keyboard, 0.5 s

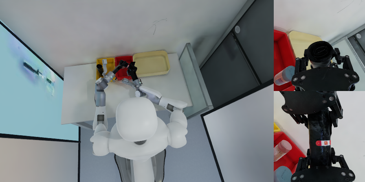R -73 1043 649, -37 -15 92, 60 -79 11, 43. L -132 997 659, 59 10 80, 55 -78 -31, 56. Camera 1242, -1 93 38, 100 1 0

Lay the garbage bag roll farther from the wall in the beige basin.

R> d5 r1 w1 x43 L> a5 r3 s3 z11
